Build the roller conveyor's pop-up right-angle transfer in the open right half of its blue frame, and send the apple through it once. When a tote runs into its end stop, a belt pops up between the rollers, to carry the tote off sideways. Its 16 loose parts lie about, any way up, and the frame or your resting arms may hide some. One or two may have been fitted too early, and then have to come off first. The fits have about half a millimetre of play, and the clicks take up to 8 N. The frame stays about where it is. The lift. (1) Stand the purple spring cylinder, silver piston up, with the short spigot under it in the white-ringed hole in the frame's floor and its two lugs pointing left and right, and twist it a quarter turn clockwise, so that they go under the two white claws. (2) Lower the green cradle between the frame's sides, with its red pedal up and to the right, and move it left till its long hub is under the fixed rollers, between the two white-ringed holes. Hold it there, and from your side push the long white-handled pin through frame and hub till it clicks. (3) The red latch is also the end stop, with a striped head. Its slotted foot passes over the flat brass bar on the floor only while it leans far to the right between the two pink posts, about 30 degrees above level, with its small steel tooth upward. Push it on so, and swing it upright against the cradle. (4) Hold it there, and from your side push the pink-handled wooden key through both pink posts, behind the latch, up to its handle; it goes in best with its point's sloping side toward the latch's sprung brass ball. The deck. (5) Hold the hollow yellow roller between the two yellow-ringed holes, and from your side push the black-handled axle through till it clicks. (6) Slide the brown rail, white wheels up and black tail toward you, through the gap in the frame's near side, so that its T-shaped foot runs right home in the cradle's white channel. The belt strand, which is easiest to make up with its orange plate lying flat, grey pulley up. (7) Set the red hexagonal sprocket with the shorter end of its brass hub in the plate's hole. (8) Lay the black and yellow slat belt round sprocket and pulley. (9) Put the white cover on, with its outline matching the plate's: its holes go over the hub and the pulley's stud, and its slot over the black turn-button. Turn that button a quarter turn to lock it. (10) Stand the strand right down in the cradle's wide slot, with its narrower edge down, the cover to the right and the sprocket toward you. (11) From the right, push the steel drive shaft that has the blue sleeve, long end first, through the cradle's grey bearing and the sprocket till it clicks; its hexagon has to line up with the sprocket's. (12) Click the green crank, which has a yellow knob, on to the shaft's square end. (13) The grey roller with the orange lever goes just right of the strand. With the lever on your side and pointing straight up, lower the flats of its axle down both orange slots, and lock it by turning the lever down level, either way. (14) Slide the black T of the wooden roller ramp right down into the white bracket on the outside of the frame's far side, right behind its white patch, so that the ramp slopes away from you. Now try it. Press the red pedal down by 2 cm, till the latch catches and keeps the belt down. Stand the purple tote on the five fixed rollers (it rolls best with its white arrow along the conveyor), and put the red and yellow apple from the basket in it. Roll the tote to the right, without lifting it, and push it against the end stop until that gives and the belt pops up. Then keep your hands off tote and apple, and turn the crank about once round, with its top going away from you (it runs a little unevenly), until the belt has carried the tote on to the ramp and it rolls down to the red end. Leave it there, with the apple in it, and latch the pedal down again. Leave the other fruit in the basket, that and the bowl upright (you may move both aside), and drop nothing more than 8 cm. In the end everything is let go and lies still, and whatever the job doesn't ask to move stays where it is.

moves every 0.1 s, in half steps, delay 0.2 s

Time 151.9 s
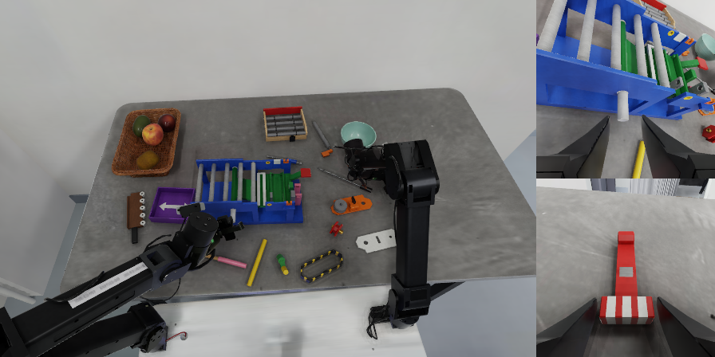C556 R608712397587545520524498403053 L473683341528562573590457502029

R500500500500500500460
R500500500500500500460
hold
hold
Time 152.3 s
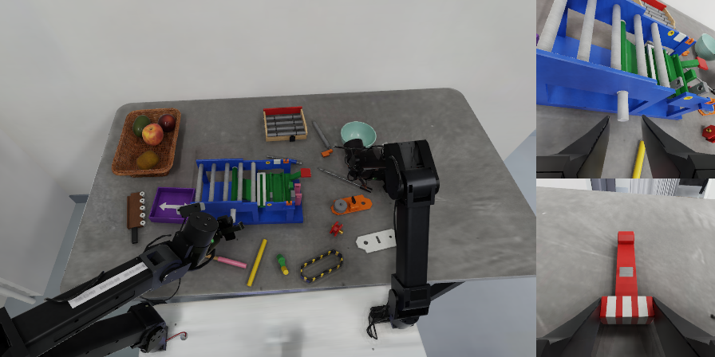C556 R608712397587545520524498403047 L473683341528562573590457502029

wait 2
R500476500 L511504496486490499512
R500452500 L520506491472482497512
R499426506 L521508487464478498507
R499412514 L515512484464476500500
R500434510 L509512485473482501500
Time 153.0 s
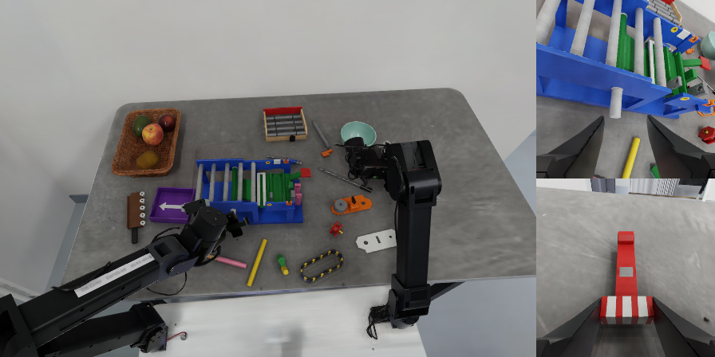C556 R608708397586546520524497403047 L476682341524569568589457512040

R501436506 L505512485479482502500
R501426506 L505508485481482505500
R500410510 L506508487479480504500
R499434506 L502508490485484505500
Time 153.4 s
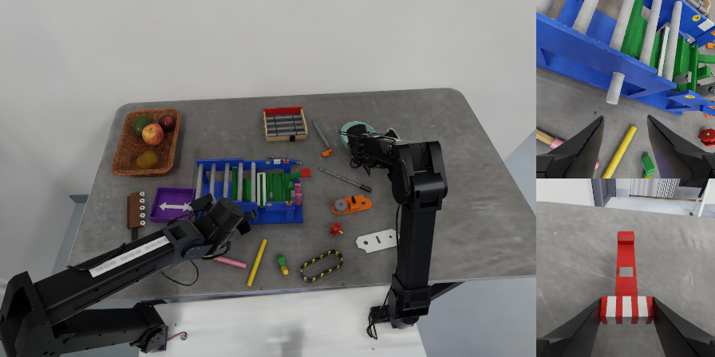C556 R608697399586546520524497403047 L479683339517579558587460529040

R500438498496498499490 L500508488485484505500
R499428494492496501490 L502506486484480507500
R499410496492494501490 L505506485482478509500
R499434496494496501490 L499508486486484508500
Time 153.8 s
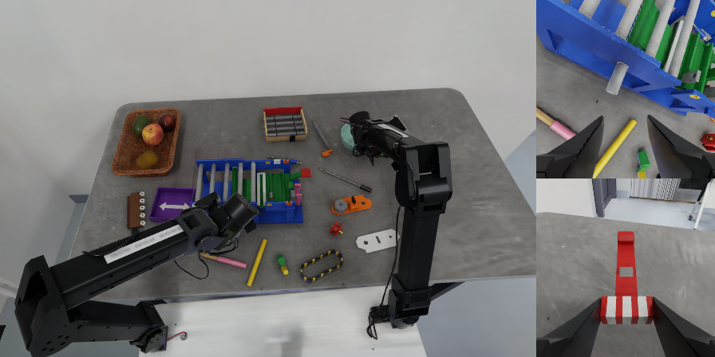C556 R607685400586547520525496403047 L481684337510585551584465541040

R496442489481490505490 L499510484484478511500
R493436484470484509490 L504512478481470515500
R491432480468478510490 L507518475480464519500
R490444478466476510490 L501524470480460523500
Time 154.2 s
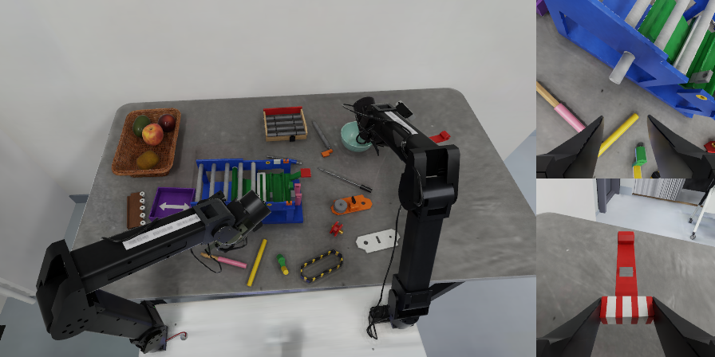C556 R606674399584551520530488405047 L483685335501590543580473554040

R487462479464474510490 L501526472485460526500
R487470479466474510490 L497530471489460528500
R485472479468472510490 L495534471493460529500
R485472481469472513490 L495536471496460532500
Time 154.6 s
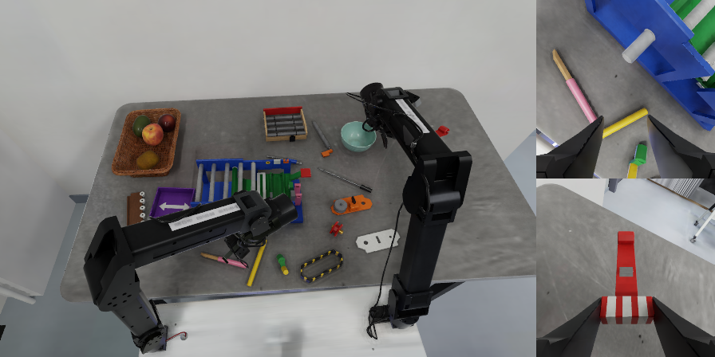C556 R604665395576562519545471415047 L487689331482593531567489573040

R485474481469472513490 L493538470500462535500
R483476481470470511490 L491540470504464535500
R482478478472468511490 L489538470508466536500
R481478480474468511490 L489538470509468538500
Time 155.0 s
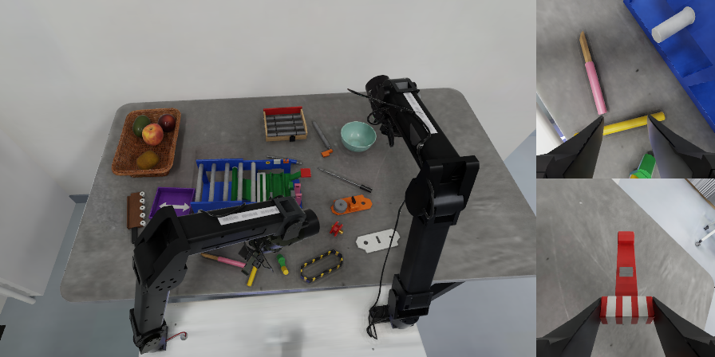C556 R601662392567572518561459432047 L489697327460589522549500587040

R481480480475468514490 L485536469513470539500
R481482480475468514490 L483534471517472540500
R479484480477466514490 L484514479511482528500
R477484482477466512490 L482498489505492519500
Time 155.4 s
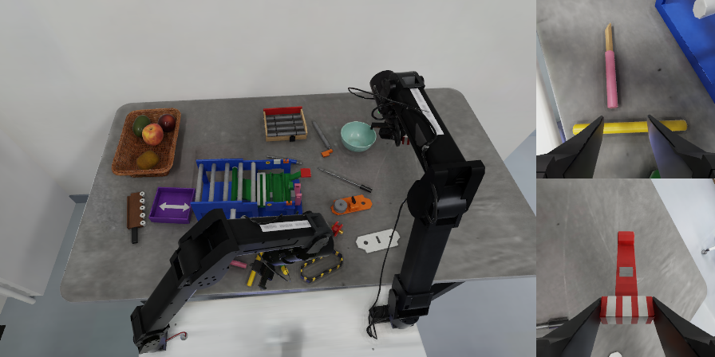C556 R598660388558580516576454454047 L489705322440578518531501595040

R475486481479464515490 L483488495500498512500
R475486481479464515490 L483492495498500510500
R477488484483466515490 L483494495498500510500
R480488486488470512490 L485496495498500510500
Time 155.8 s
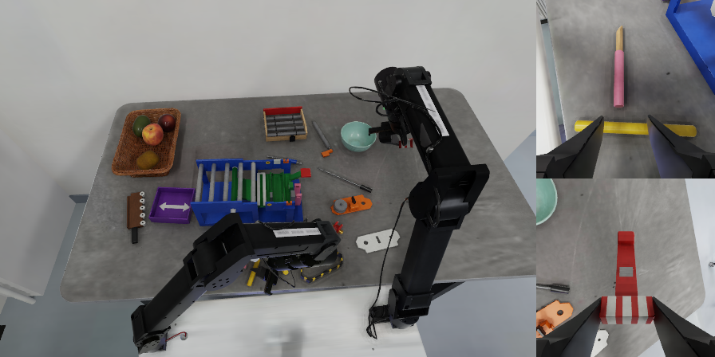C556 R594659384547587513588456479047 L489707321435574518526499597040

R482490489490476510490 L487496496498500510500
R483490491492478509490 L491498496499500506500
R483490491492478509490 L494498499
R483490493494478509490
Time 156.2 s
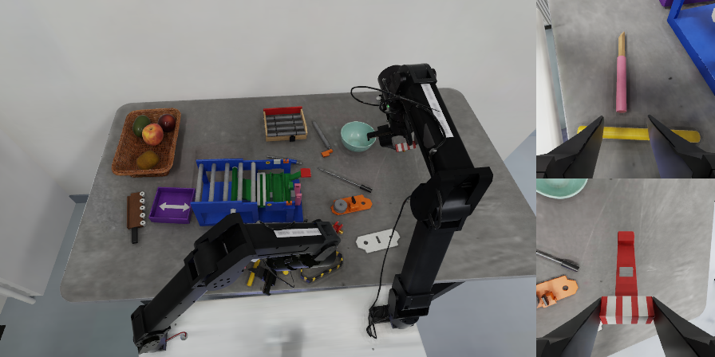C556 R590659382538592511593462499047 L488706320432571518525500597040

R485490493496482509490
R491490496499490506490
R496490499
R498488500
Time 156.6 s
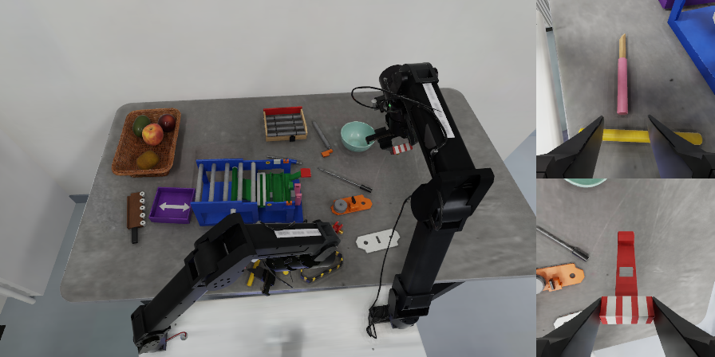C556 R588659380531594510594467513047 L487706320432571518526500597040

R498490502
R498492502
R498492502
R500494502
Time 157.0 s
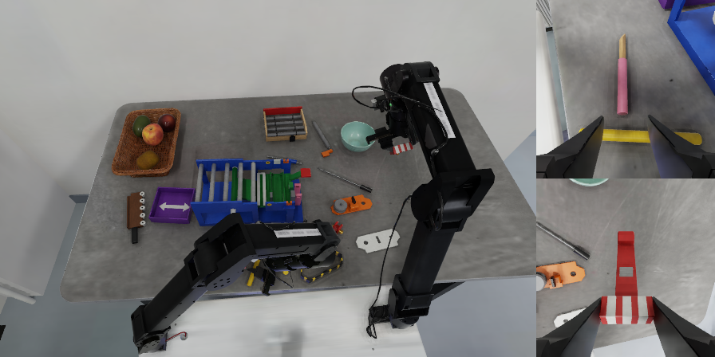C556 R588658380531595510594468514047 L487706320432571518526500597040

R500494500
hold
R489498494495486505490
R477502490490472512490
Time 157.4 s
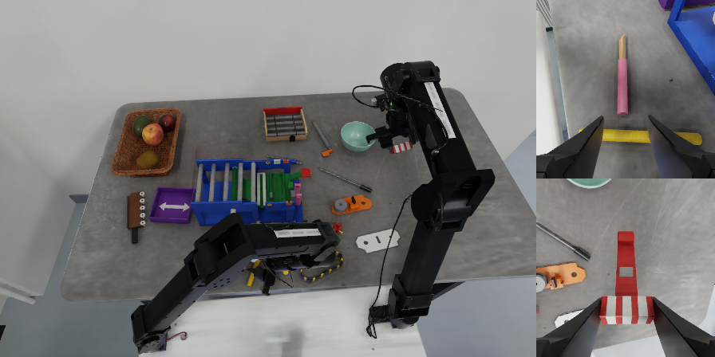C556 R588658380531595511594468513047 L487706320432571518526500597040

R472504487487462516490
R470504486487460518490
R470506486487458518490
R468508486487458518490
